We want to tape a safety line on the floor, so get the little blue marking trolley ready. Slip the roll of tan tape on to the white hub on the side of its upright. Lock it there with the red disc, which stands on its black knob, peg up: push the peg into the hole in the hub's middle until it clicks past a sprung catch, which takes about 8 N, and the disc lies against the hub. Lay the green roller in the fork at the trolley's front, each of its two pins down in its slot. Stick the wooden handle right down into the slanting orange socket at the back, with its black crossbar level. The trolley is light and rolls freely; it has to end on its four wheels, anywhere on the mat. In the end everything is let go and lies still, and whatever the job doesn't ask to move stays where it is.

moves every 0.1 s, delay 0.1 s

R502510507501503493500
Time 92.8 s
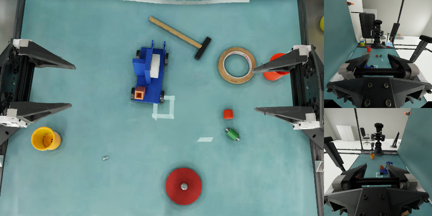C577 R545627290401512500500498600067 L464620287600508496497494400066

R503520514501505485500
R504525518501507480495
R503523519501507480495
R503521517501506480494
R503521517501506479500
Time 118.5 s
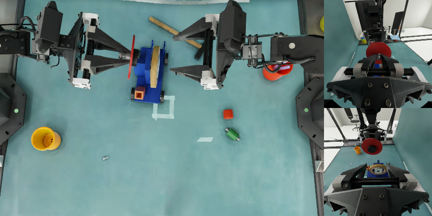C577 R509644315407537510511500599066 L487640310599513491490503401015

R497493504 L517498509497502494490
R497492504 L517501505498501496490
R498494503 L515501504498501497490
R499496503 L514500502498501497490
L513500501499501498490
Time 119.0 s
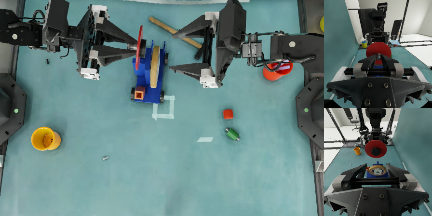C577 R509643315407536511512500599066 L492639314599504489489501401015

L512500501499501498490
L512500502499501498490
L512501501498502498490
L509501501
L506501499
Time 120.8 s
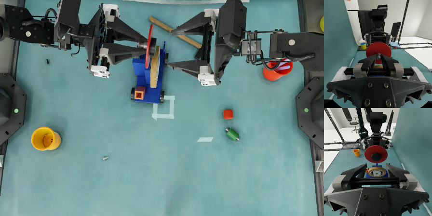C577 R508641316407534512513500599066 L497639314599501487487499401015

R477501496500500501500
R482506497
R484506498500499499500
R490504497
R495504496
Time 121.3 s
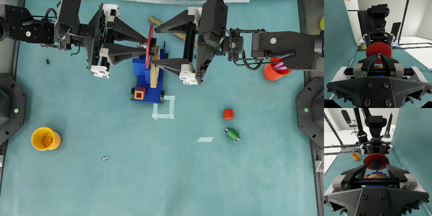C577 R499640317406532514515501599066 L497638314599501487487499401015

R498504497
R498504496
R498505496500499499460
R498505496500499499460
R498503496500499499460
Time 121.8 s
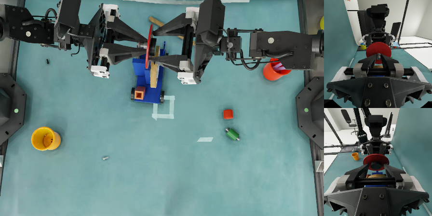C577 R498640317406532514515501599045 L497639314599502487487499401015

R499501497500499500464
R499501497500499500464
R499501497500499500464
R499501497 L500501500500499500530
R499501497 L500500500500499499530
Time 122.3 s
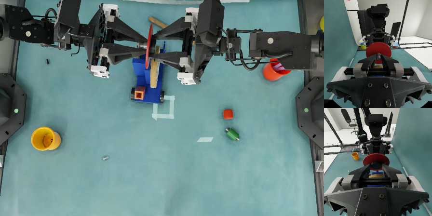C577 R498641317406533514515501599038 L497639314599501487487499401018

R499501497 L500500500500500500523
R500498500 L500502499501500500506
R501499502 L500502499
R501499502 L500502499
R501499502 L500502499
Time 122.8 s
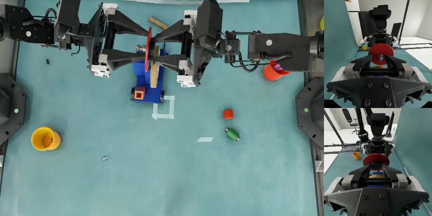C577 R497641316406533512513501599038 L497638315599501488488500401044

R516503502500501499490 L485504501
R530506502500501498490 L470506503499500501500
R541506503500502498490 L459505506
R531505503 L470501506
R528508501 L483514503500499501500
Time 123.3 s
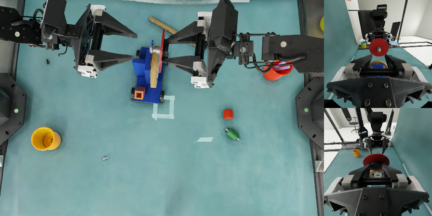C577 R506643316407534513514500599038 L489640316599501487487500401044

R530511499499500500490 L491530499500500503500
R530511500 L493536498500500504500
R522521502 L496538501499499504500
R514530501 L499541502499499504500
R510536501 L501541501499499504500
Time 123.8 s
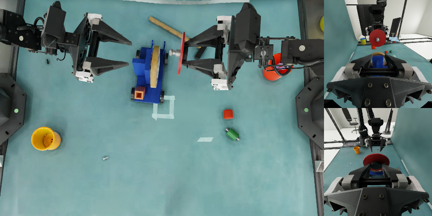C577 R515647315407533513514501599038 L486652315599505487486500401044

R507542502499499498490 L504541498500499504500
R505542502 L507538497500500503500
R504539502 L508532496500501502500
R502534500500499498490 L510518498
R500528500 L510508499500500501500
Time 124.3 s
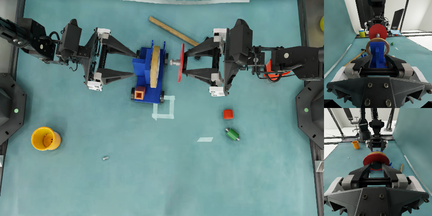C577 R516661315406533511512501599038 L488669315599511487487500401044

R500524500 L510502499
R501520499 L508501500
R500517498500499498490 L506501500
R500513499 L504501500
R498509499 L503500500
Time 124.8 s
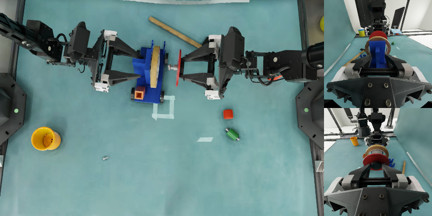C577 R515669315407534510511502599038 L492671315599512488487500401044

R495505499
R494504498
R494504497
R497505497
R499505498
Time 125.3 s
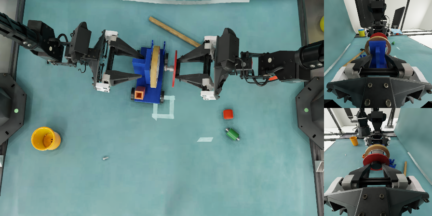C577 R512670315407534510511502599038 L492671315599512488487500401044

R501504498
R501503498
R501503498 L500499500500500500460
R501503498 L500499500500500500460
R501502498 L500499500500500500470
